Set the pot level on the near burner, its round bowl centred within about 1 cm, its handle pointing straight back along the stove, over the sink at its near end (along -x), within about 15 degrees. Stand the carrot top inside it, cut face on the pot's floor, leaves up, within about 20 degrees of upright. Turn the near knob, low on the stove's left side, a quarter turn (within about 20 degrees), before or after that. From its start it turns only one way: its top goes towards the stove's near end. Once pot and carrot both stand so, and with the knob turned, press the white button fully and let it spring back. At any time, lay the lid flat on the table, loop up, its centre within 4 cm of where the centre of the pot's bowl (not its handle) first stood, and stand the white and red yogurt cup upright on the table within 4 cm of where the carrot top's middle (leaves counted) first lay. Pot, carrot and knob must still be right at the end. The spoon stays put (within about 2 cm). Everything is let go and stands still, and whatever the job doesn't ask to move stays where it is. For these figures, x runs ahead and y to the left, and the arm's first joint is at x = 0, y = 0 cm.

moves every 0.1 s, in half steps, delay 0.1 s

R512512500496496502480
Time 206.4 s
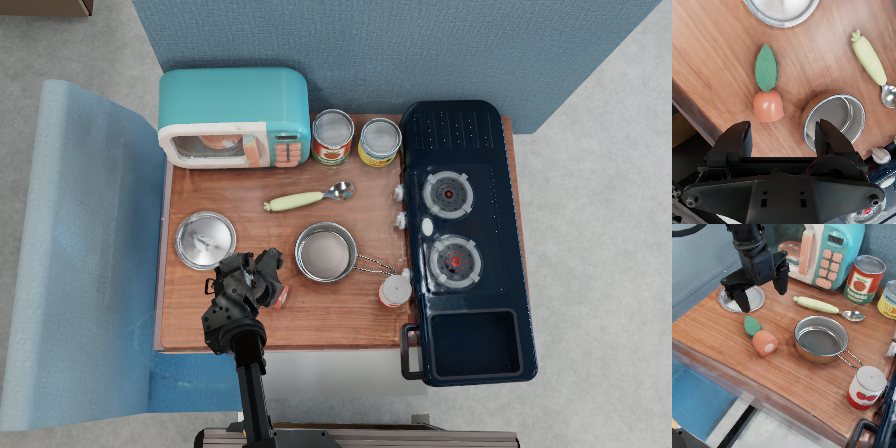C575 R488701281516597518546476586052

R527522498492494502480
R546532505490490505490
R562540509489486507500
R548530501491494504500
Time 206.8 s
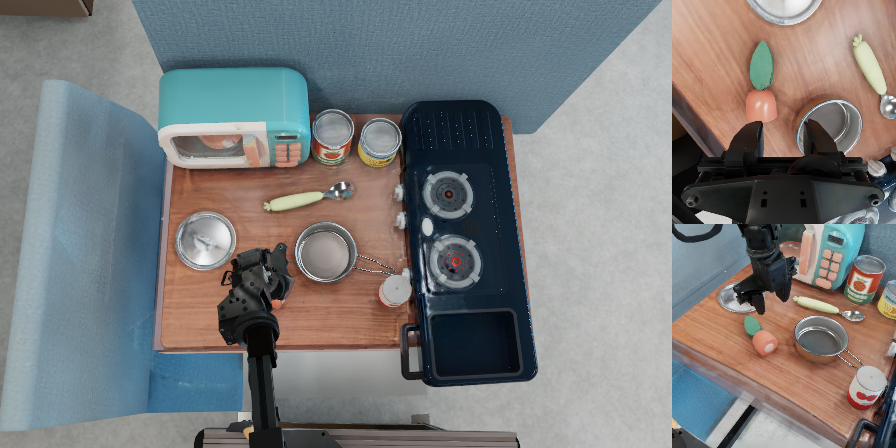C575 R494706284510598517537480591032

R540522503492496505500
R539522509494490506500
R545524511492494505500
R538520507493494503500
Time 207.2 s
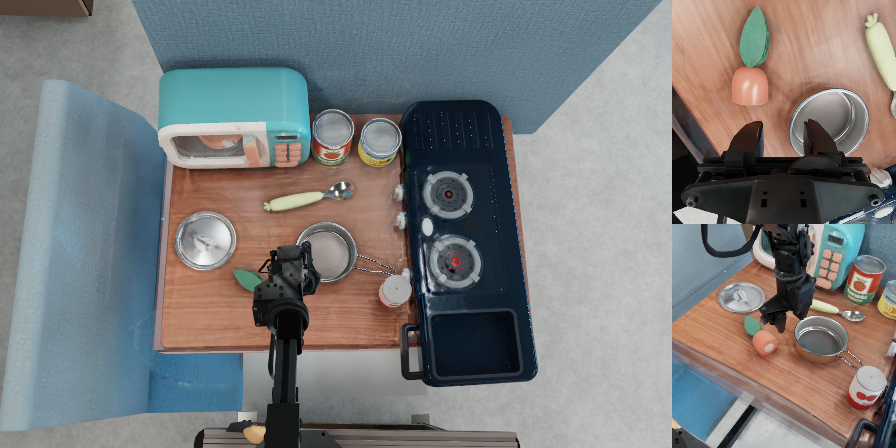C575 R501711284506599512532487594032

R525510508
R519510504499498502500
R514514504
R515514502496498502500
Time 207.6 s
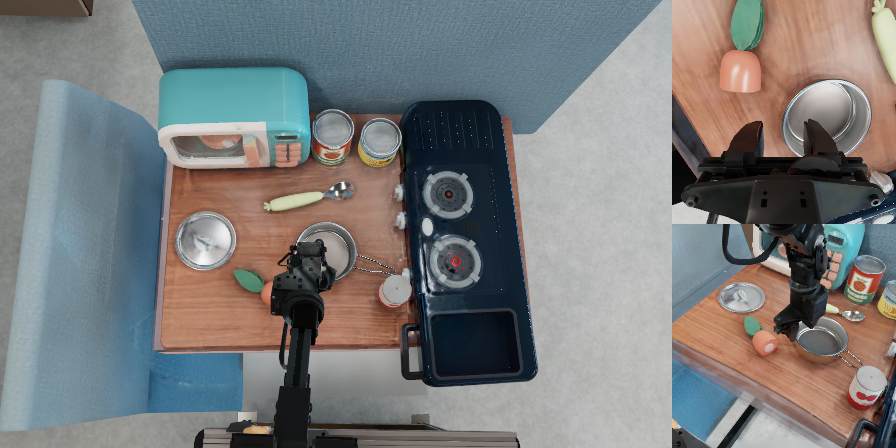C575 R504714286505599511530488595032

R513514501
R515512502
R512512503499498502500
R511510502
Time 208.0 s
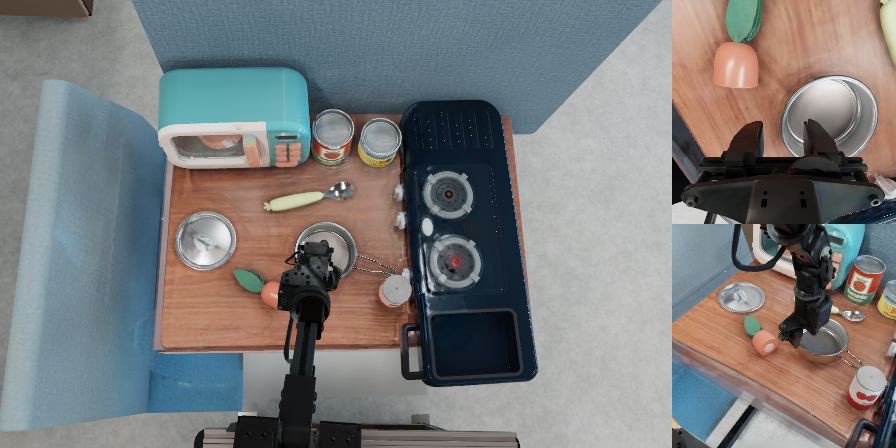C575 R506716286504599510528489596032

R509504501
R507500500
R506500501
R506500501
R504500500
R506498501
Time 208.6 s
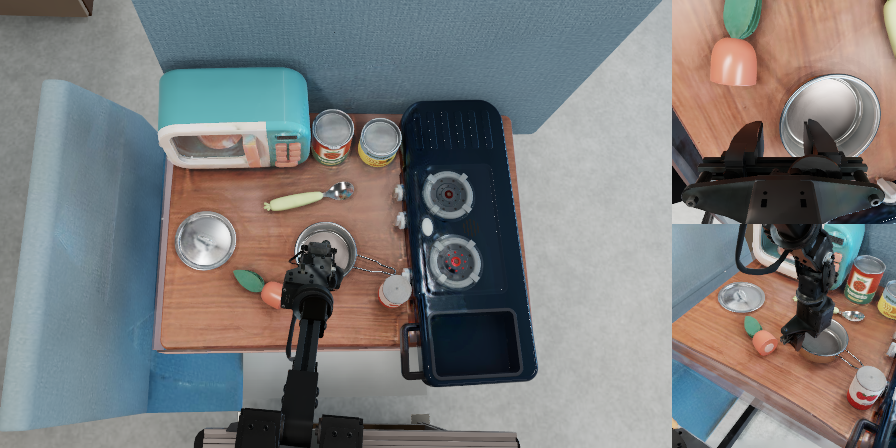C575 R506717286504599510528490596032

R504500500
hold
hold
hold
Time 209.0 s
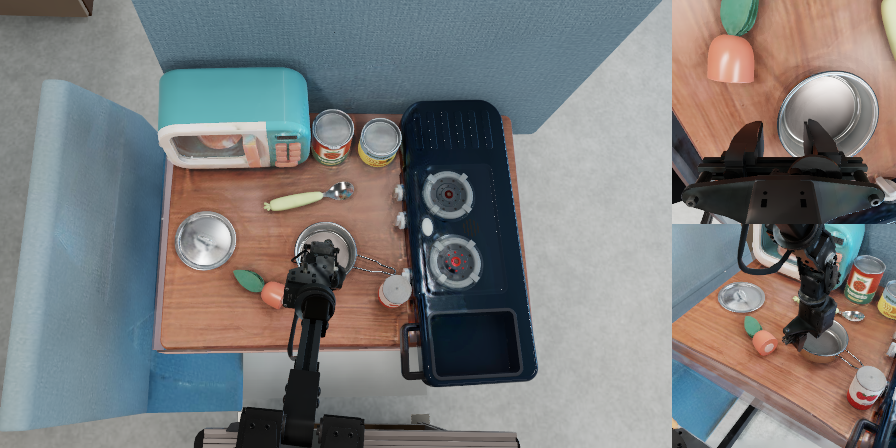C575 R507717286504599510528489596032

hold
R500512496497500501492
R501522491497500501492
R499518490497500501495
R497518493
R497520498
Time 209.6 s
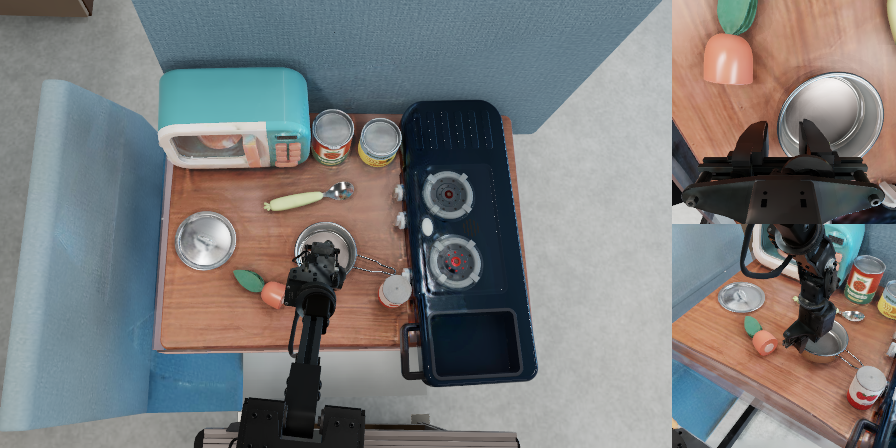C575 R507719287503599510528489595024

R496520495
R494518494
R494518494500498500500
R492518493
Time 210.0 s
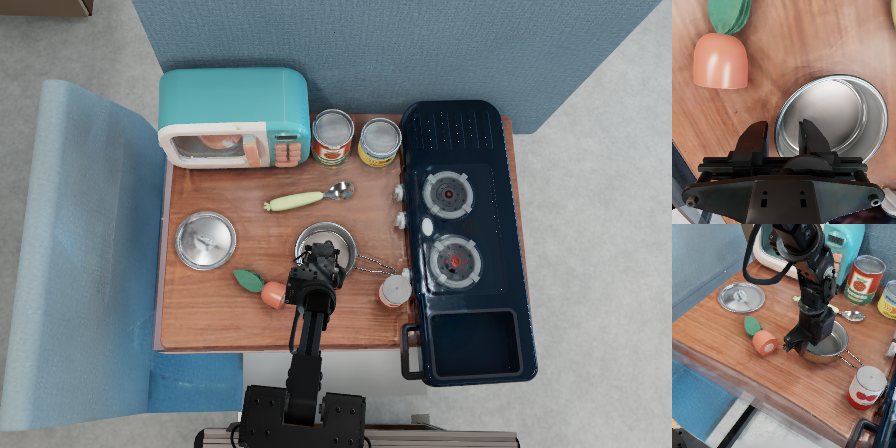C575 R507723287504599511528488595024

R494518491
R495512492
R494508491
R493502496
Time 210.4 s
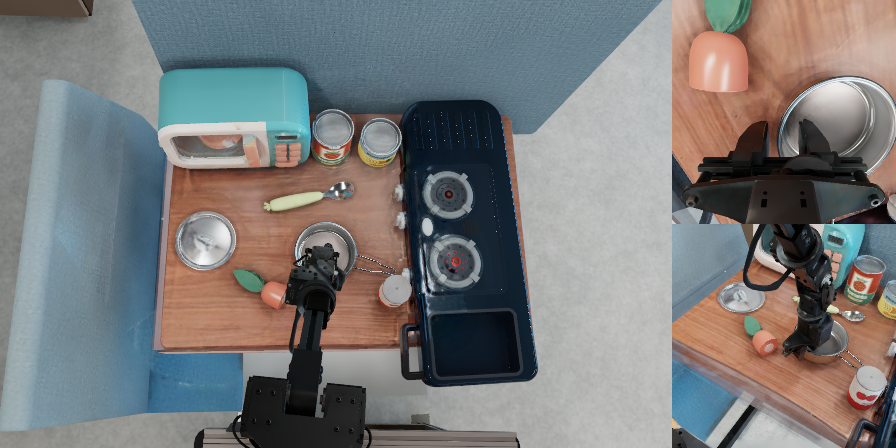C575 R507725287504599511528489595024

R494502494
R494504494
R494504494
R496502495
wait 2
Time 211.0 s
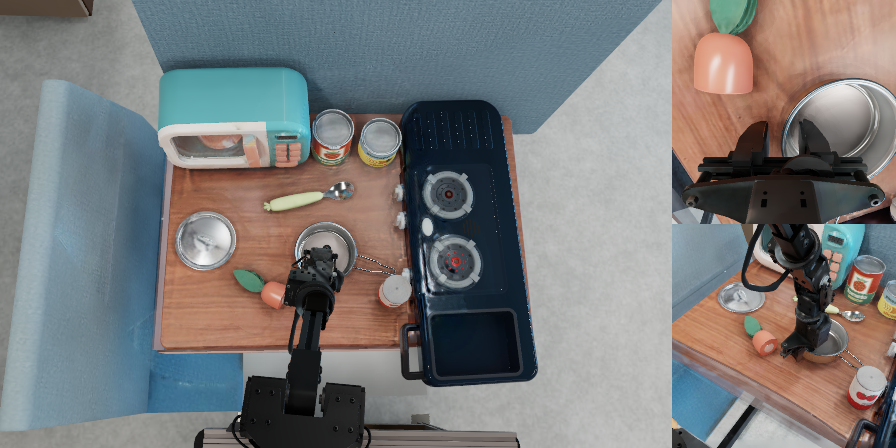C575 R507725286503599510527489596024

hold
hold
R500500500500498500476
R499500502500498500476
R500500500500500500490
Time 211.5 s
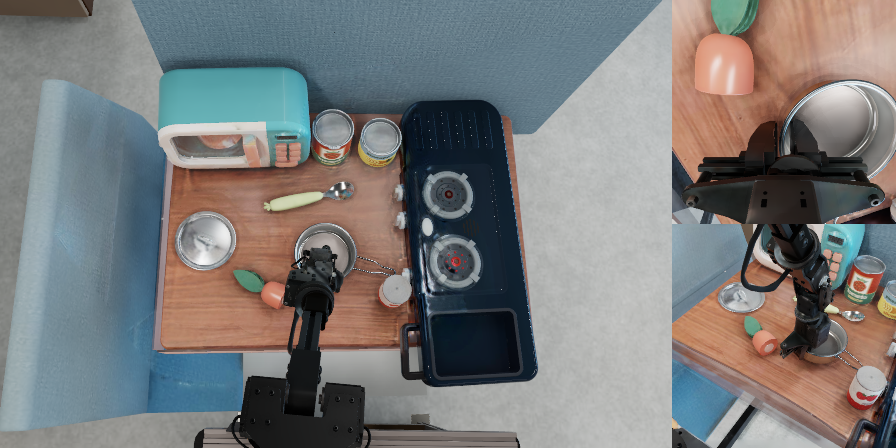C575 R507725286503599510527489596008

R500500500500500500492
R500500500500500500492
R500500500498500499492
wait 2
R501476510503500499492
R500452519505502499492
R496428519504504500492
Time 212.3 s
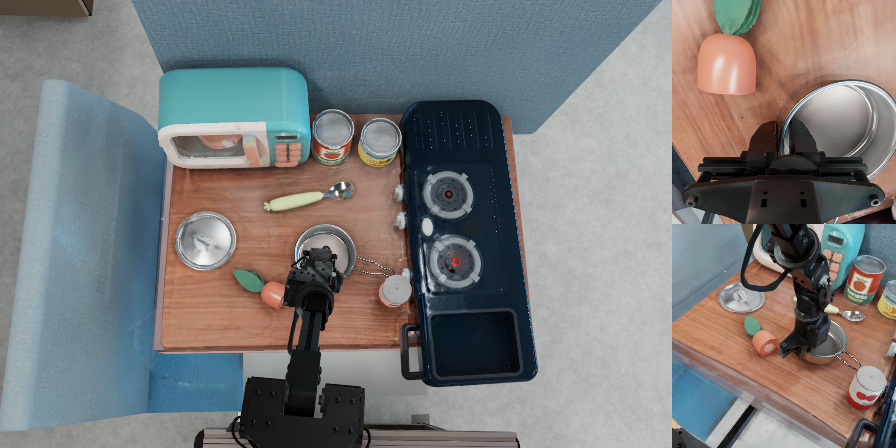C575 R506723285503600507527492596008

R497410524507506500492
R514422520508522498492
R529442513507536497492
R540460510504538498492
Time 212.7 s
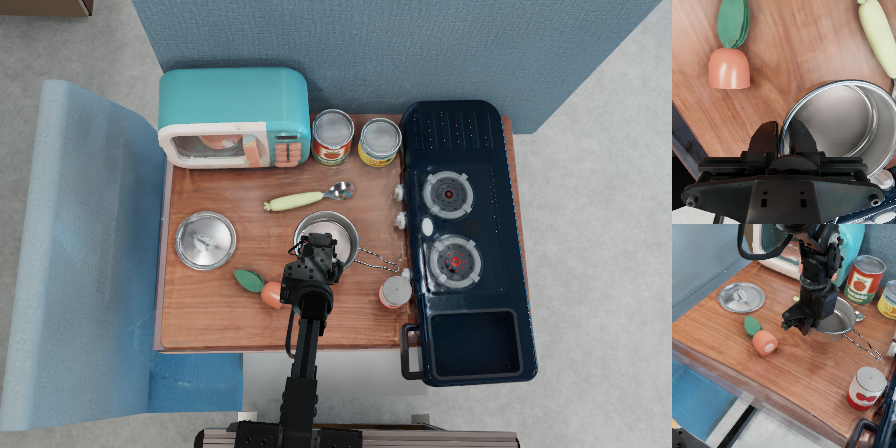C575 R506710288504599510540489591004

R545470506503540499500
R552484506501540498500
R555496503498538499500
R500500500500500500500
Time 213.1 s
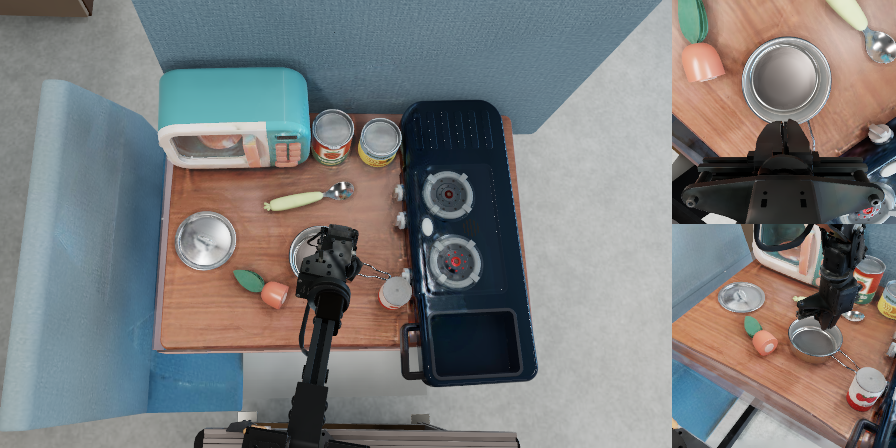C575 R515706289506599509562489577000

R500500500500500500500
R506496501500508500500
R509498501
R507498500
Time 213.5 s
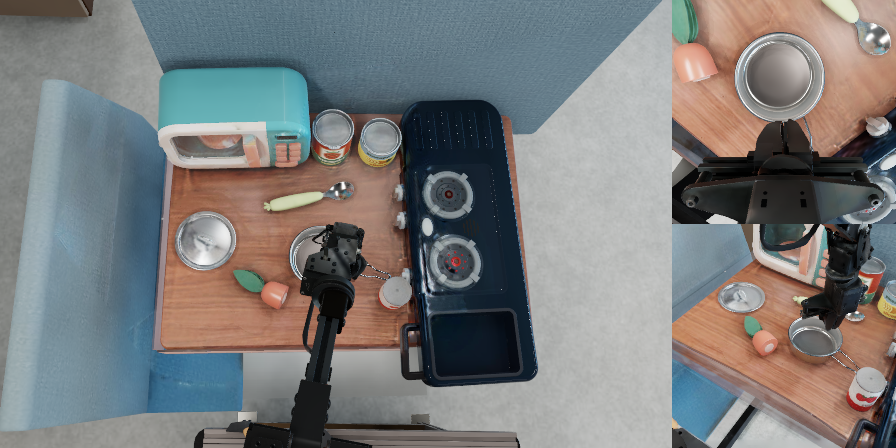C575 R514706290506599509561489578000

R494502494503488499532
R481508489503470499532
R478516487501464498522
R479516485501466498500
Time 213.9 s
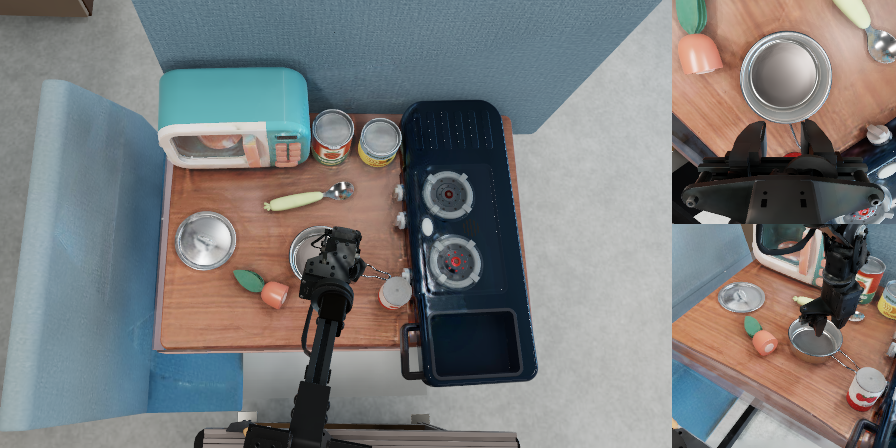C575 R512708288506599510548488587031

R482520484500468500500
R485520486497474501500
R487518490497480501500
R491518492499484502500
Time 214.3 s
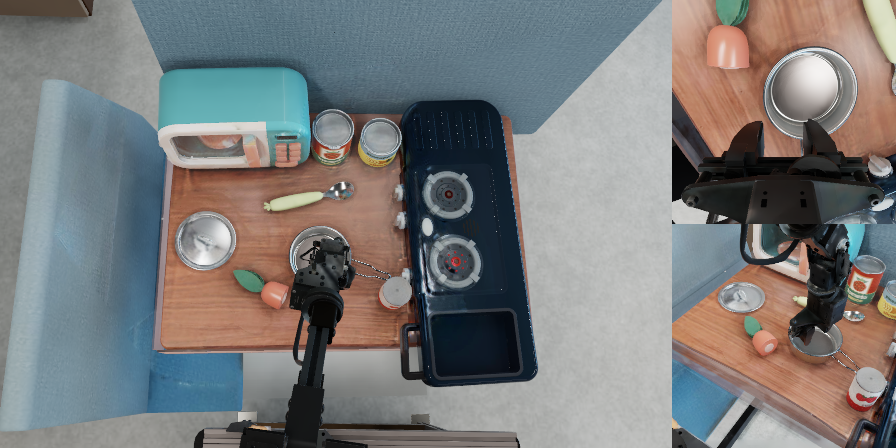C575 R509712286504599511529488595032

R492516493498488499500
R494516494498492499500
R494516494500490500500
R495516492498490499500
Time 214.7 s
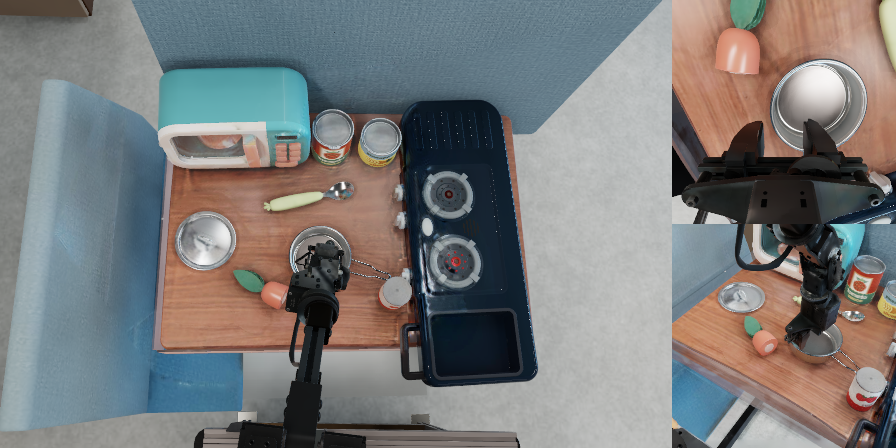C575 R508715285503599511522488597032

R495516492497492501500
R496510495498494499500
R499504497
hold
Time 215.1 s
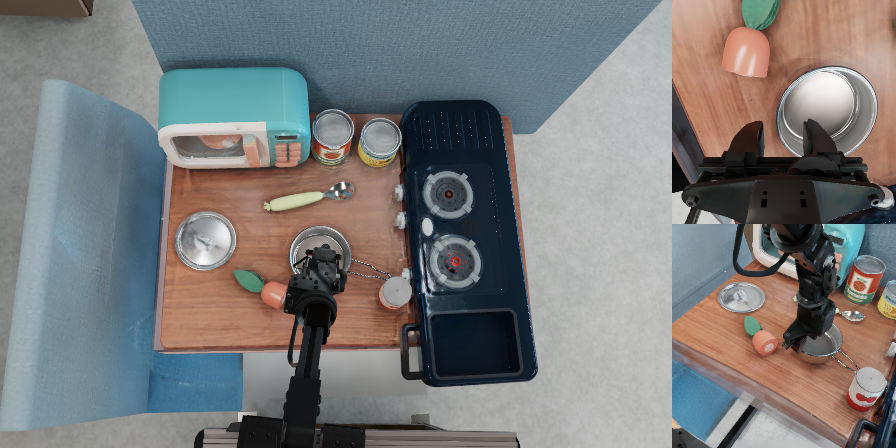C575 R507717284502599511517489598032

hold
hold
R501510498499500502492
R501520498500500500492
R500526496
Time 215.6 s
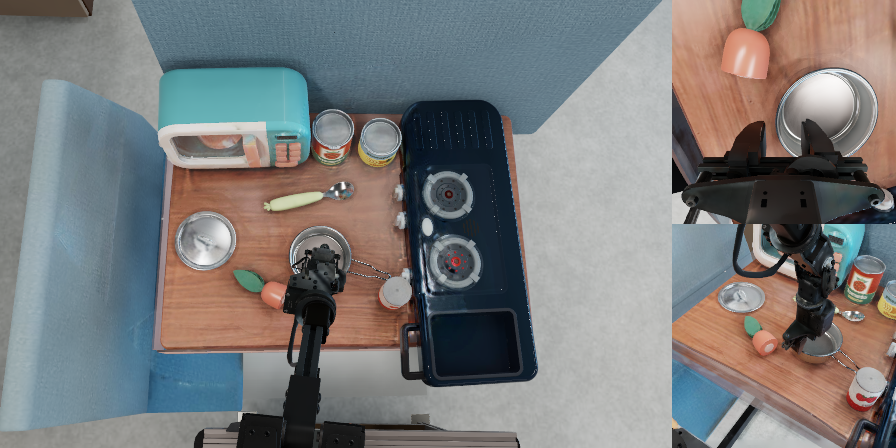C575 R507719284503599511517489598025

R499522497
R499518497
R499516497
R498516499
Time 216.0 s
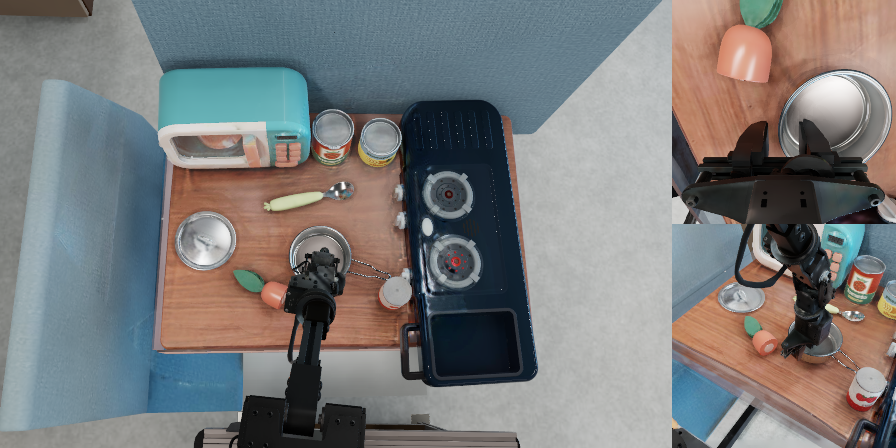C575 R507723284503599511517489598024

R498516499
R498514499
R501510498
R500504500
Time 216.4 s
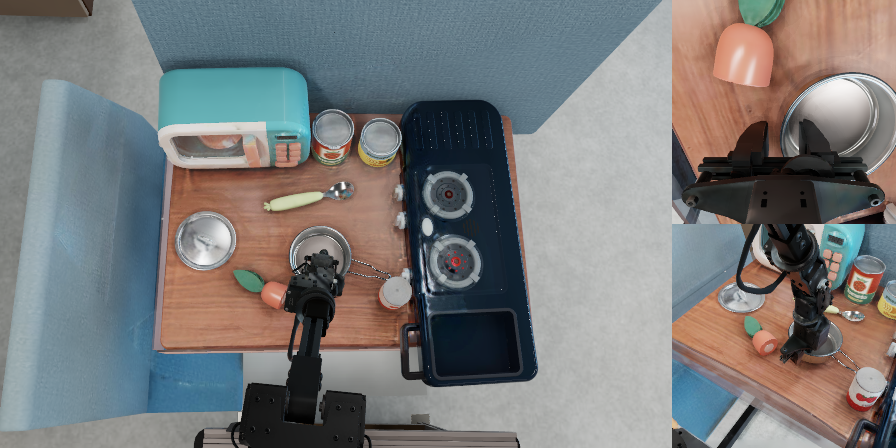C575 R507725284503599511517489598024

hold
hold
hold
R500500500499500502476
R500500500499500502476
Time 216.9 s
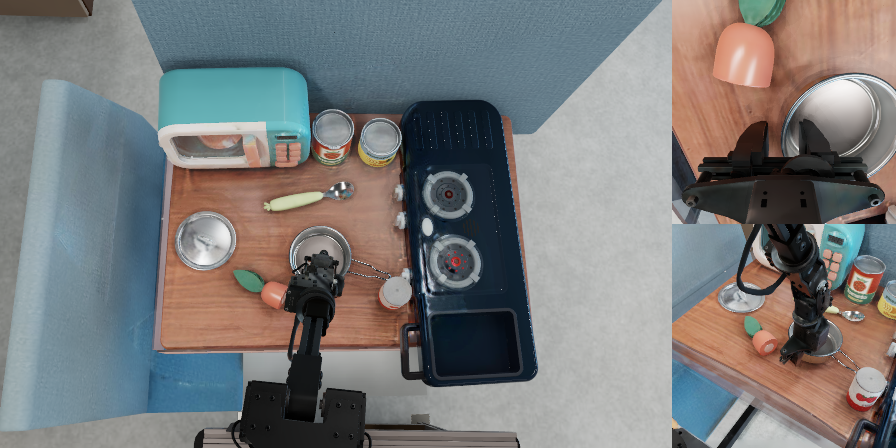C575 R507725284503599511517489598010

R500500500500498500490
R500498500500500500492
R501500498500500500492
R500500500500500500492
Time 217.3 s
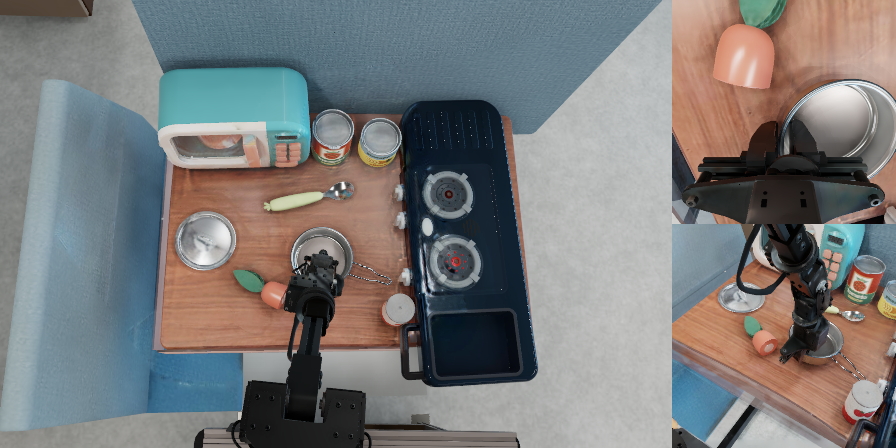C575 R507725284503599511516489598009

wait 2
R503476511504502498492
R504452521507504497492
R499430525505506499492
R496412530508504498492
R511422525508518498492
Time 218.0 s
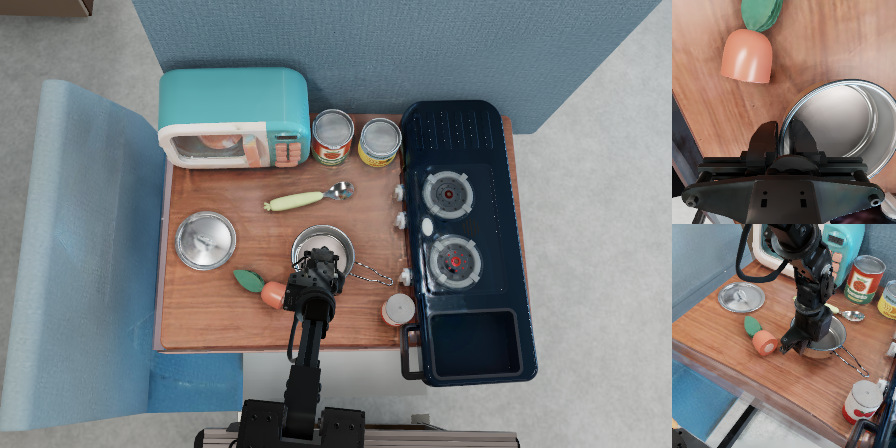C575 R506716285502600509521491597008

R526440515508532498492
R537460508505536499493
R543468510504536498493
R549480508501538498493
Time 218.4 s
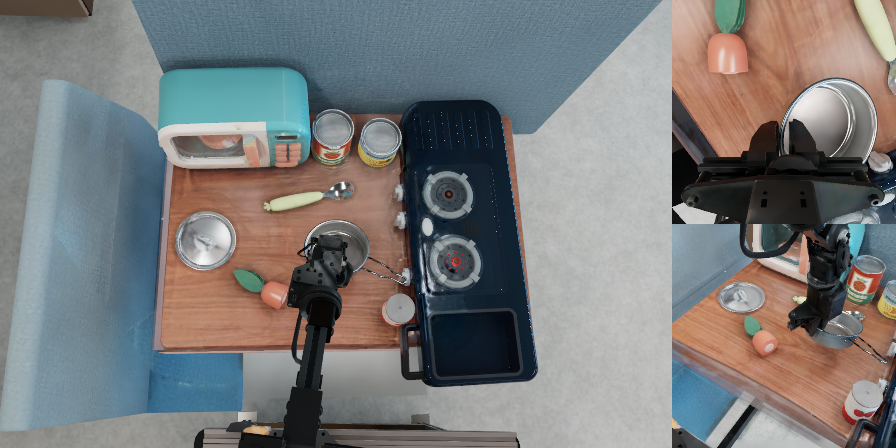C575 R511708286505600509543490590008

R551492505500538500493
R555496505501538498493
R557494506499538497493
R558494505501538498493
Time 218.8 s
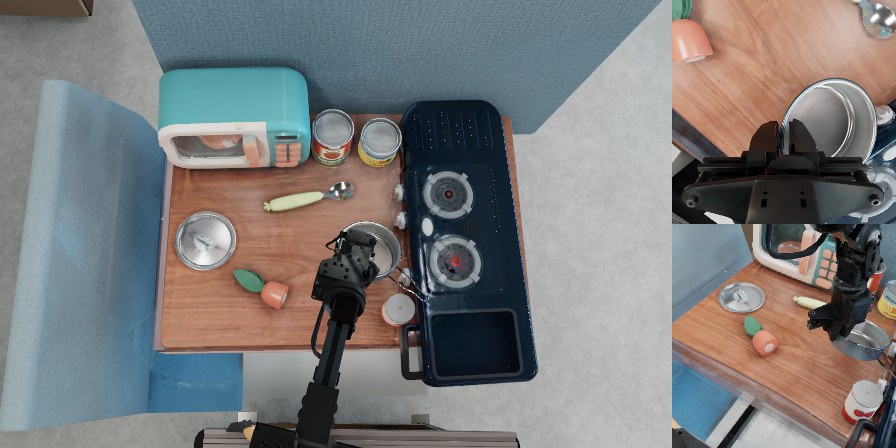C575 R520707287507600507565490575008

R560494506501536498493
R560496506501538498493
R560496506502538497493
R561494504501538498493
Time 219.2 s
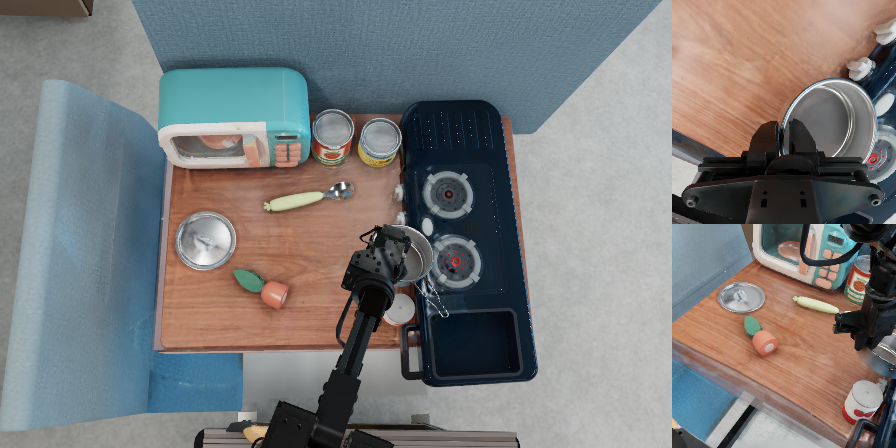C575 R531707288509599505583490555008

R560494506501538498493
R560496506501538498493
R563498503501538498493
R571502503502538497493
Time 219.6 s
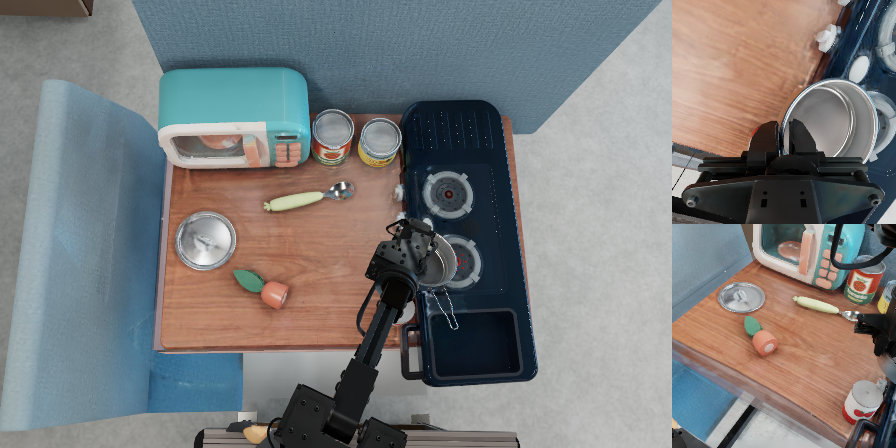C575 R537706289507600500593493535008

R575506503504536493493
R573510502505528491493
R563520500505516491493
R544528496502510497493
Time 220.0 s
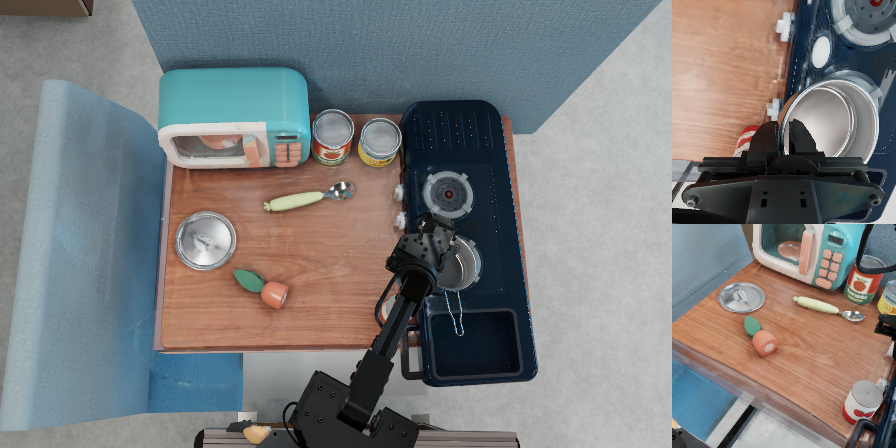C575 R550707290511599502598488514008

R509518496
R503522499
R503524499498502499493
R503526499
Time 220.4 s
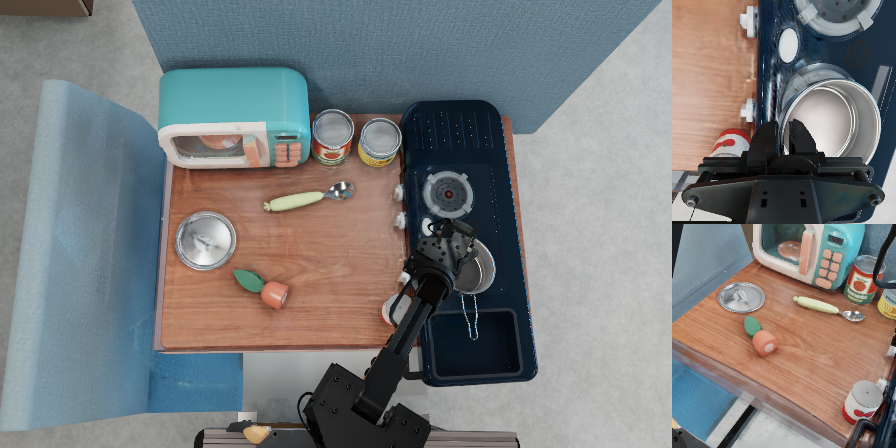C575 R550707290511599502599488512008

R501532498
R504532498
R504528498
R504526498
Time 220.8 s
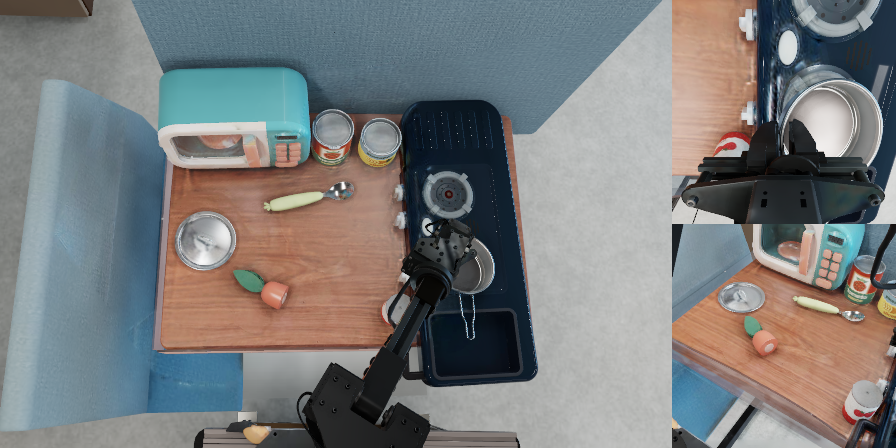C575 R550708290512599503599488512008

R504526498
R504526498
R504526498
R504526498
R504524498
R504526498
R501498505509494494493
R497474512517486487493
R497484512519484484493
R501494510520488482493
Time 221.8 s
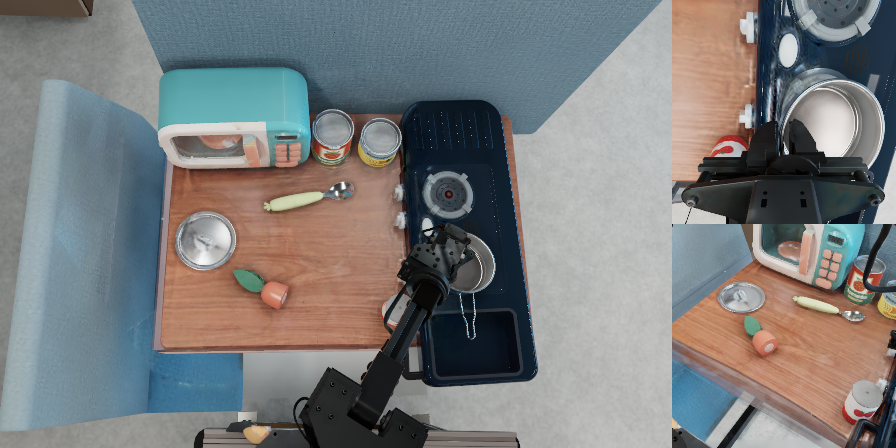C575 R550709291517598511597481515008

R496502507518492485493
R495504509517494487493
R498502508513494489493
R498496503508498495493
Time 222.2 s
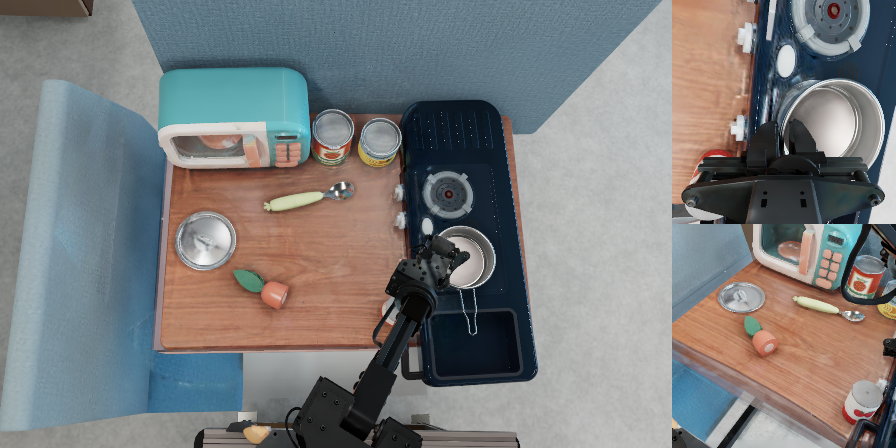C575 R550711292525594522594471518008

R499492502
R500492504
R500492504
R500492504
R500494504
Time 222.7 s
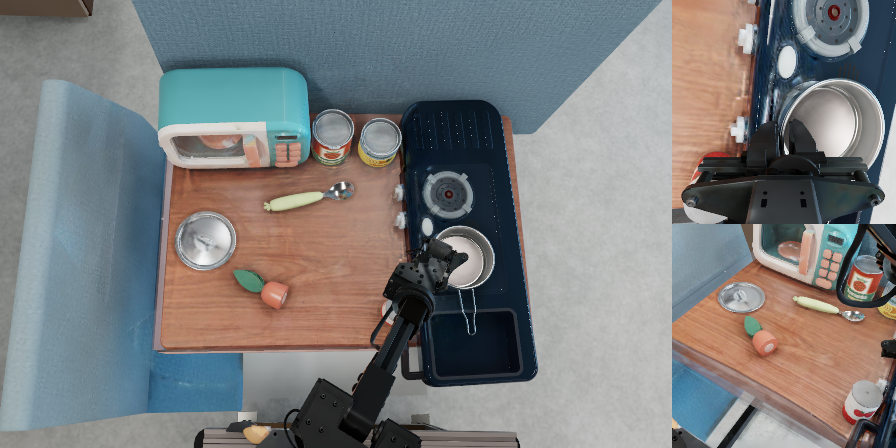C575 R550710292525594523594470518008

R499496502
hold
hold
hold
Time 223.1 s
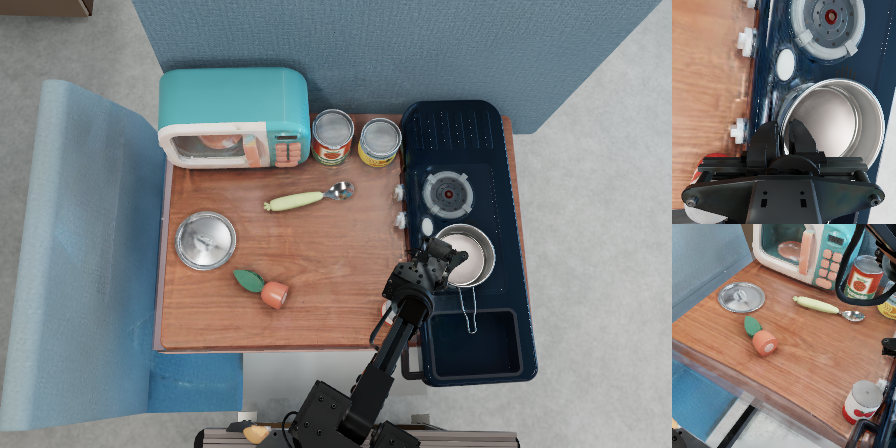C575 R550710292526594524594470518008

hold
R501504498
R503510495
R504512493499502502493
R506514490
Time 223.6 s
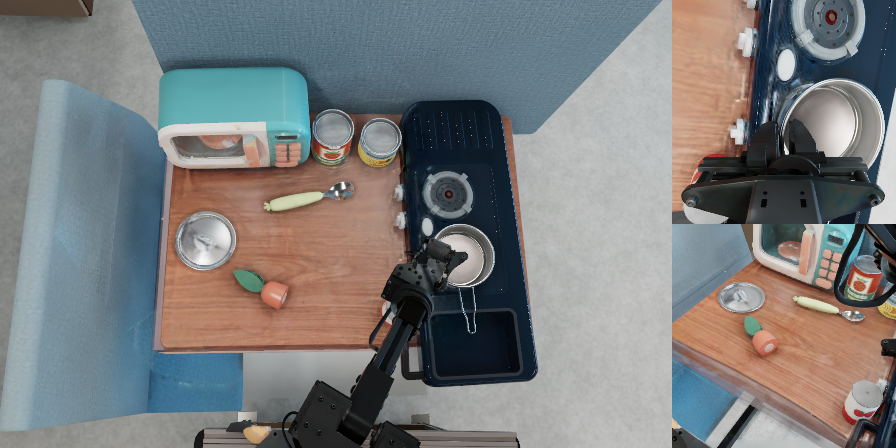C575 R550710292526593525593469518008

R506516490496504502493
R505512491
R504508493
R505506496
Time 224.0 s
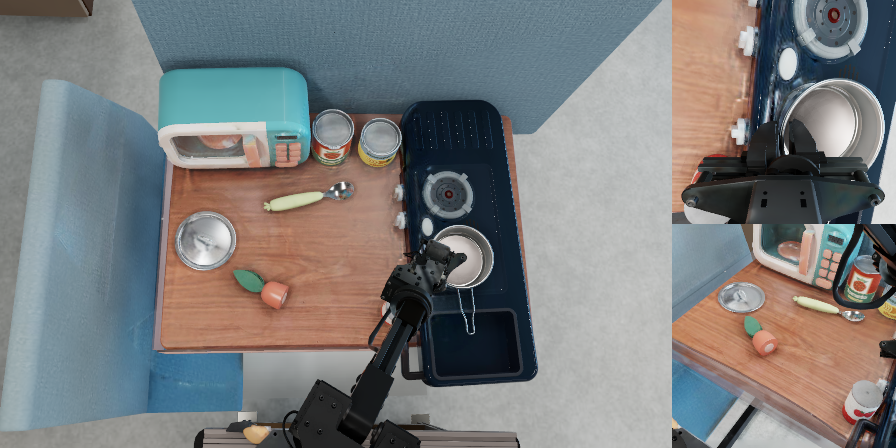C575 R550711292526593525594469518008

R505506496
R506508494
R506508494
R503506495
R503506495
R502504497
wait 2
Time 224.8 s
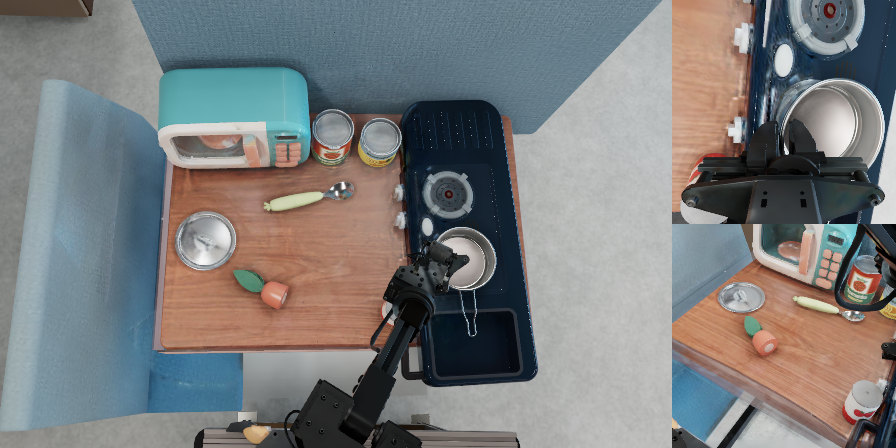C575 R551711291526593524594469516008

hold
R500502500500498500540
R500502500500498500540
R499500502500500500534
R499494502501500498514
